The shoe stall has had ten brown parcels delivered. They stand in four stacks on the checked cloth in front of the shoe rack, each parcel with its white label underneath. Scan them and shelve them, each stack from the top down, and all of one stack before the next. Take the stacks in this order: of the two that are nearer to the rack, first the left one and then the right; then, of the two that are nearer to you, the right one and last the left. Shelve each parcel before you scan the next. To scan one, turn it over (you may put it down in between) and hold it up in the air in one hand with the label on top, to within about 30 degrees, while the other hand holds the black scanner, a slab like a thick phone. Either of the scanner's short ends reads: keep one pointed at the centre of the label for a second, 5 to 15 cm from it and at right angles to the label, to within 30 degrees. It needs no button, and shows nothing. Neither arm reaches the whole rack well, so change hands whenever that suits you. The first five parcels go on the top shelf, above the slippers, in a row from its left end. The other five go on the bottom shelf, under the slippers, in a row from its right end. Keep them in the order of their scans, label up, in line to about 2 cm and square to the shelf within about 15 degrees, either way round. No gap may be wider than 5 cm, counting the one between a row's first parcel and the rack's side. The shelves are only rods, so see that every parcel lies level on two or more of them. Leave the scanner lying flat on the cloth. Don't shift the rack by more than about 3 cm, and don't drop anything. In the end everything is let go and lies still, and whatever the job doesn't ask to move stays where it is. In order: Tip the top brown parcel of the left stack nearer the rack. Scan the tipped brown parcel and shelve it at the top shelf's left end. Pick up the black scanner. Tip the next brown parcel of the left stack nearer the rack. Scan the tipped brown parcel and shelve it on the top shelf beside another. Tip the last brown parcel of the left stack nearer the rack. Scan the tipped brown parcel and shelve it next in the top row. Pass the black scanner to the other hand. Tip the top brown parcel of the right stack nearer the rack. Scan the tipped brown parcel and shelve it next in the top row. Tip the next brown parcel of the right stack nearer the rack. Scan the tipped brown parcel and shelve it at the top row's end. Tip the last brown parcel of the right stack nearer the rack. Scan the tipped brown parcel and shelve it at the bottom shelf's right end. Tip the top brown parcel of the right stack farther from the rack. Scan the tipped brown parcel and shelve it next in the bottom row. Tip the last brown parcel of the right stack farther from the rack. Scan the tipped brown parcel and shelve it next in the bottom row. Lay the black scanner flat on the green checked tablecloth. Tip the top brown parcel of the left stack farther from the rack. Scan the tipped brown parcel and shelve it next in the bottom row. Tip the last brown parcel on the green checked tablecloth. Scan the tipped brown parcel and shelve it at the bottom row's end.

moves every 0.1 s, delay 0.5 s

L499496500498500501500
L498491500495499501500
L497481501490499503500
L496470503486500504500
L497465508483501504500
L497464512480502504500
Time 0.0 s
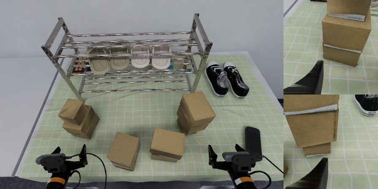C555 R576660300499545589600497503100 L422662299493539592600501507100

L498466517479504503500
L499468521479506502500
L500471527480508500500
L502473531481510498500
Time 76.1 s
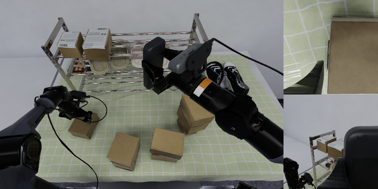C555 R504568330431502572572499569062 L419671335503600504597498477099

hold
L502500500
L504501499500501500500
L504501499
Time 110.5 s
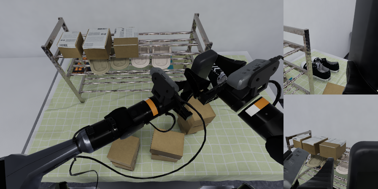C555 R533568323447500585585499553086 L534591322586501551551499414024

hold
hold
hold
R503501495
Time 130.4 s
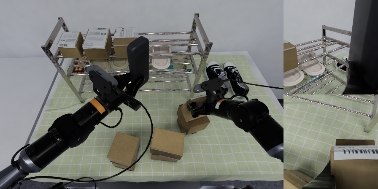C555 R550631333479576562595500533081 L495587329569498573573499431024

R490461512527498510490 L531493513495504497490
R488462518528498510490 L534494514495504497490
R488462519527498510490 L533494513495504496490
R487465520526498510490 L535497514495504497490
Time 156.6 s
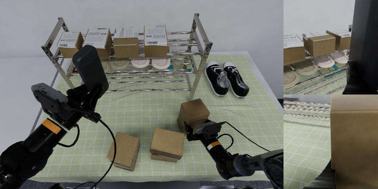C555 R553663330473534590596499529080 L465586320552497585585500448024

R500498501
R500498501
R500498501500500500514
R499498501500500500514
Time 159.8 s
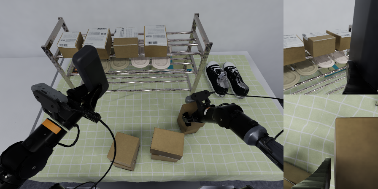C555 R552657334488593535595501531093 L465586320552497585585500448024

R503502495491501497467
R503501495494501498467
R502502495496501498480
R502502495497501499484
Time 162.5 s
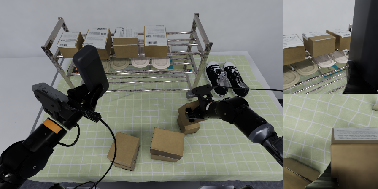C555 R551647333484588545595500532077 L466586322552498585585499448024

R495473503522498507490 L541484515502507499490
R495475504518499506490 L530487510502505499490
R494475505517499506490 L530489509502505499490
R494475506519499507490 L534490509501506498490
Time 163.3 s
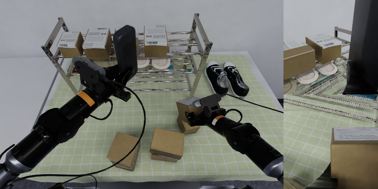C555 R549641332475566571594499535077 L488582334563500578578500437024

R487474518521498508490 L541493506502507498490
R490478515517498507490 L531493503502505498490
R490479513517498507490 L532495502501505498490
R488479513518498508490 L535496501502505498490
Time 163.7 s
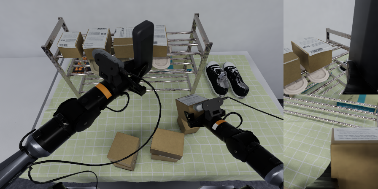C555 R548639333471555578594499535077 L500581337568500574574500432024

R486478514520497508490 L542496502502506498490
R490478512517498507490 L531495500502505499490
R491476509518498507490 L529497498502504499490
R492476506517499507490 L527496497502504498490
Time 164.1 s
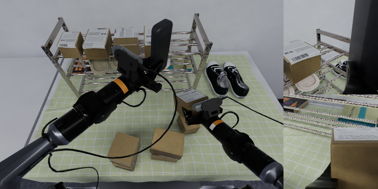C555 R545636336468543584593499536077 L511583340572501570570500428024

R492477505517498507490 L527495496502504498490
R493478504516499506490 L524495496502504498490
R495478504514499506490 L520494496501503498490
R496478502515499506490 L516493496502503498490
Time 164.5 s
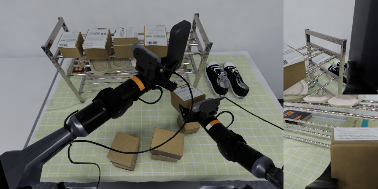C555 R543635340464530588593499538077 L523585342575501566566500425024

R496478500515499506490 L512492495502503498490
R496478499515499506490 L510492495502502498490
R496478499515499506490 L509491495502502498490
R497478499514499506490 L509491495502502498490
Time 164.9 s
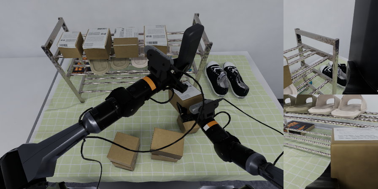C555 R540633341461519590592499539077 L532587342578501563563500422024

R499480499512500505490 L507490495502502498490
R499480497512500505490 L504490495502501498490
R499480496513499505490 L502489495501501497490
R500481497511500505490 L501488494502501497490
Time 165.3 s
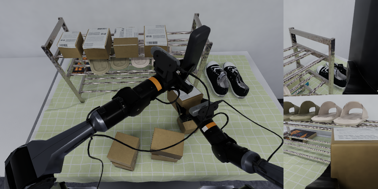C555 R539632341460510591591499541077 L535588342579501561561500421024

R500481497509500504490 L500488494502501498490
R500483498508500503490 L500489495502501498490
R501484498507500502490 L500490496
R501484498507500502490 L499492497
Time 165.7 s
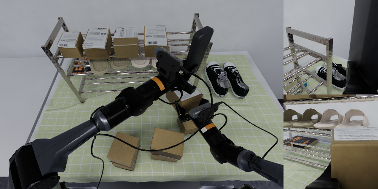C555 R538631340459502591591499541076 L537589342579501561561500421024

R501485499507500502490 L499494498
R500486499506500502490 L499496498
R500490499504500501490 L499497499
R500495499 L499497499
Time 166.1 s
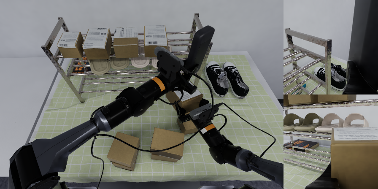C555 R538630340458500591591499542076 L537588341580500560560500420024

R501497500 L499498499
R500497500
R500498500
hold
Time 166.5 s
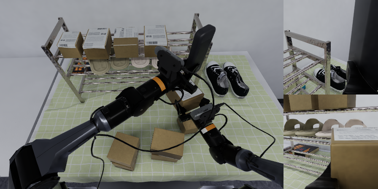C555 R538627340458495591591499542077 L537587341580499560560500420024

hold
hold
R499493505502502500490 L492502500500499500490
R498486510503505499490 L484502500500498500490
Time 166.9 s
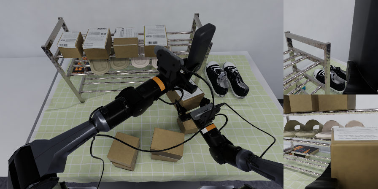C555 R538626340458494591591498542077 L537586341580499560560500420024

R500476518505509498490 L471505499500496500490
R502471523504512497490 L461508499499495501490
R503472523503513497490 L459510501499494501490
R506472523501513498490 L458512499499494501490
R509472523500514499490 L458515497499494500490
R511470524499515500490 L457516496499494501490
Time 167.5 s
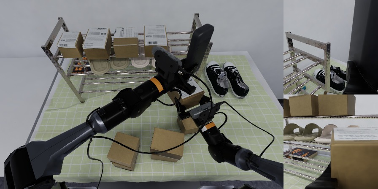C555 R537621342462490592592496538077 L534586339580498561561500420024

R508480517498511500490 L470513498499495501490
R505481515496509501490 L470515497499495500490
R503480516494508501490 L466518496500495501490
R502474518493508502490 L461521493499494501490
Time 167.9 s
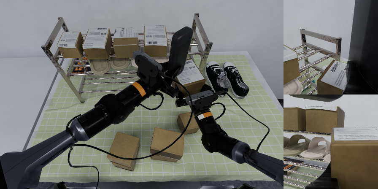C555 R539610350475486596597492524077 L519587338575498566566500424024

R501482513495505502490 L472516496499495501490
R497488515495503502490 L473517495499496501490
R493493520495501501490 L469521493499495501490
R490492525494501501490 L463525490498494500490
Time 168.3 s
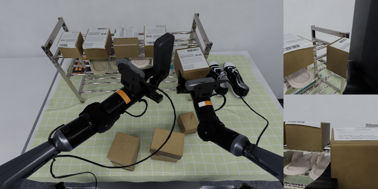C555 R542601356488487598599494511077 L508590335572497569569500428024

R491498519495500500490 L474521494498496501490
R493504525496500500490 L474521493498495501490
R494509534497500499490 L471524491498495500490
R495510539 L469526490499495501490
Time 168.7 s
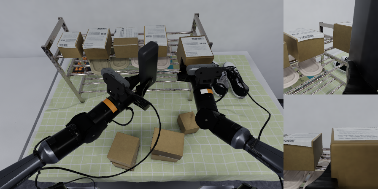C555 R542593361496489599600498504077 L498594332569497572572501431024

R495511539 L475524493498495501490
R495509535498499500490 L483519495498497501490
R496508530 L488515497
R496507525 L491513499499498501490
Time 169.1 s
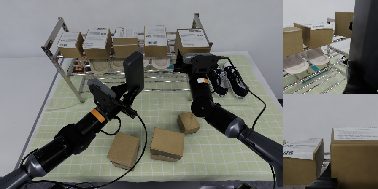C555 R541591369498491600600499502077 L488599328566497575575501434024

R497508520 L494511501
R497509516 L496509502
R498509514 L498508503
R498509512 L498508503
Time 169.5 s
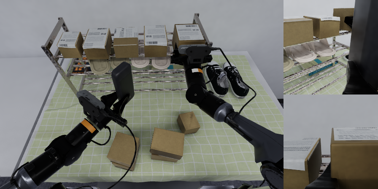C555 R540594380499493600600499501077 L481604325563497578578500437024

R498509511 L498508503
R498507509 L498508503
R498508507 L499507502
R498509506 L499505502
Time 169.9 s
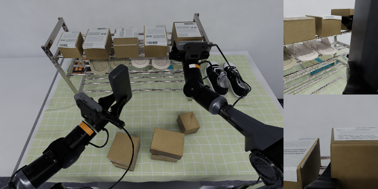C555 R540595385499493600600499501077 L480605324562497578578501438024

R498509505 L500504502
R499508504 L500503502
R499507504 L501502501
R499507504 L501502501
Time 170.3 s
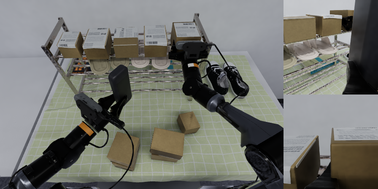C555 R540597387498493600600499502077 L480606325562497578578500438024

R499507504 L501502500
R499507503
R500507503
R499506502
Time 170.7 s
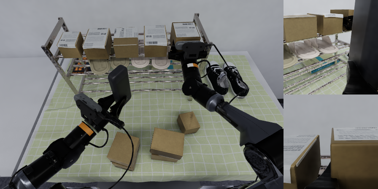C555 R539597388498492600600498502077 L480606325562498579579500438024

R499506502
R499505501
R499505501
R499505501
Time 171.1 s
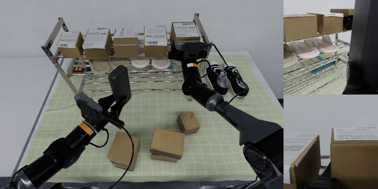C555 R539597388498492600600498502077 L480606325562498579579500438024

R499504501
R499504501
R499504501
R499503500
R499503500
R499503500
R500503500
R500503500
R499503500
R500502500
R500502500
R500502500
R500502500
R500502500500501500514
R500501500500501500514
R500501500500501500509
R501494499
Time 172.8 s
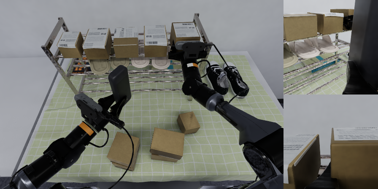C555 R540597388497493600600498502077 L480607325562498579579500438024

R501489498503501499500
R501489498503501500500
R501489498503501500500
R501490498503501500500
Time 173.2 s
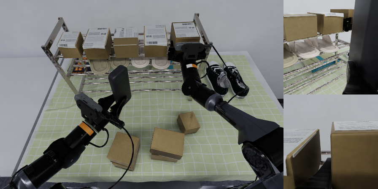C555 R539601389497496600600499503089 L480607325562498579579500438024

R501491498
R501494499
R501496499
hold
hold
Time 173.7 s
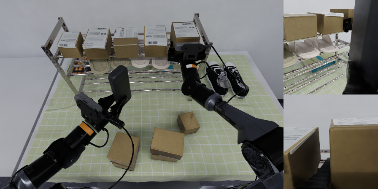C555 R540600389498495600600499502089 L480607325562498579579500438024

hold
hold
hold
R499501497
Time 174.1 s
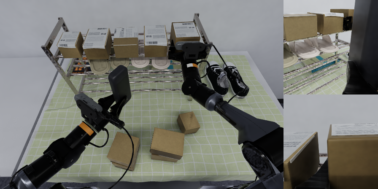C555 R540598389498494600600499502089 L480607325562498579579500438024

R500502495
R500501486498500500500
R500502479
R500500470496500500500
R501499464496500500500
R499498462495498499500
R497498462494497499500
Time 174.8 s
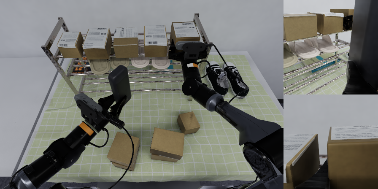C555 R540598387499493600600499501089 L480607325562498579579500438024

R488508472492492499500
R479518481490487499500
R472533490487482498500
R469542493485480498500
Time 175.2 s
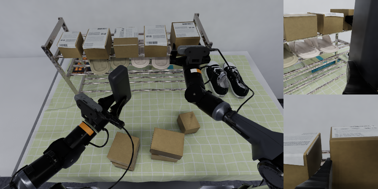C555 R540595376498496600600500502089 L480607325562498579579500438024

R472547493483481498511
R477548491482483497511
R486537493486489498506
R491538492485491498500
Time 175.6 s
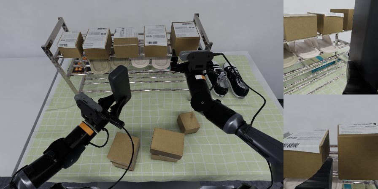C555 R535596368487503599599500513089 L480607325562498579579500438024

R493542490483491497500
R495537491485493497500
R497540488484494497500
R500544486482494496500
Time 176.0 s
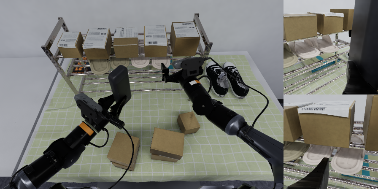C555 R527609365469520593595502531099 L480607325562498579579500438024

R502539487484495496500
R504541485483496496500
R507543483482497495500
R508538485484498496500
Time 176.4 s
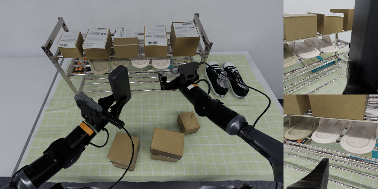C555 R525619363462533586592505538099 L480607325562498579579500438024

R511539483482499495500
R514541481481500494500
R513537482483501494500
R517538480483502493500
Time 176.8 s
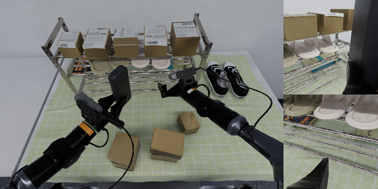C555 R525630358460549577590508542099 L480607325562498579579500438024

R520539479482503493500
R519534481484503494500
R522534479483504493500
R525535477482505492500
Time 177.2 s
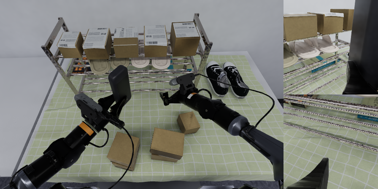C555 R528641353462563567590510542099 L480607325562498579579500438024

R523531479484505493500
R526530477484506492500
R528529477484506491500
R527526478485506491500
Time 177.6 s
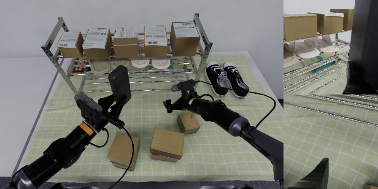C555 R532650348467575557592510539099 L480607325562498579579500438024

R525523479486506492500
R523520481488506493500
R521518483490505494500
R518515485491505494500
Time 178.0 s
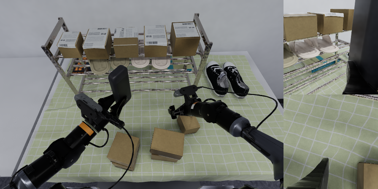C555 R539658341476586546594509533099 L480607325562498579579500438024

R516513487492504495500
R513511489493504496500
R512510490494503496500
R512510490494504496500
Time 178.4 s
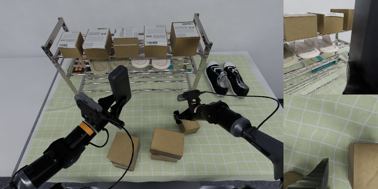C555 R545663336484592537596505528099 L480607325562498579579500438024

R513511489494504496500
R513511489494504496500
R511510491494503497500
R509508493495502498500
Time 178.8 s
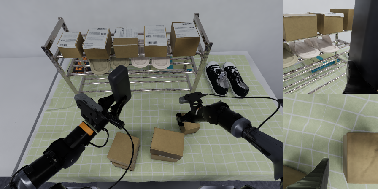C555 R548665334488594533597503525099 L480607325562498579579500438024

R507507494496502498500
R506506494497502499500
R505506494497502499500
R505506494497501499500
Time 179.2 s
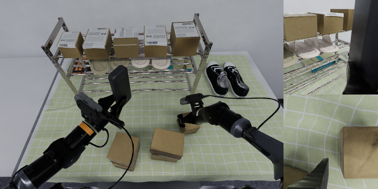C555 R550666333491595531597502523099 L480607325562498579579500438024

R504505496497501499500
R503504497
R502503498
R501502499
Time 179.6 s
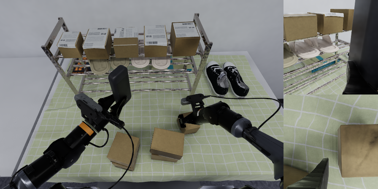C555 R551666332492595530597502523099 L480607325562498579579500438024

hold
hold
hold
hold
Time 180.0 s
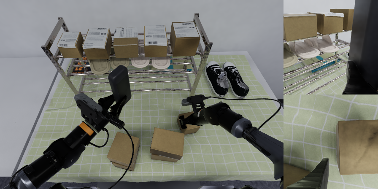C555 R552667331492596528598501522099 L480607325562498579579500438024

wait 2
R500501501497500499488
R500502502494500498488
R499502505489500497493
R499501507484499496500
R499502507480498496500
R499503506478497496500
R498510504480498496500
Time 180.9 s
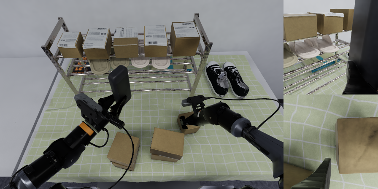C555 R552669331494597524598501521088 L480607325562498579579500438024

R498516502483498497500
R499518501489498498500
R499516501493499499500
R498512501496499500500
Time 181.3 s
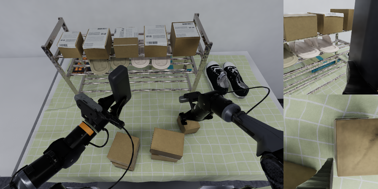C555 R553670334499600503598500522087 L480607325562498579579500438024

R498510502
R498508502
R498505503
R498505502500499500500
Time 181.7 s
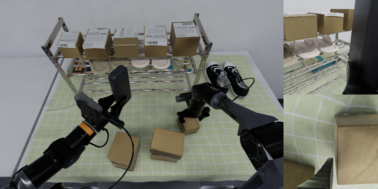C555 R553677334502599488597501523087 L480607325562498579579500438024

R498507502
R498508502499499500500
R498506503
R498503503
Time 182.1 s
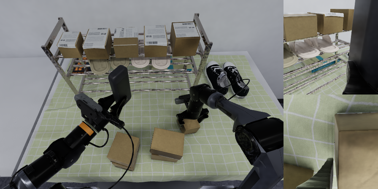C555 R553680333503599484597501523087 L480607325562498579579500438024

R497500504
R497499504
R498498504
R498498503
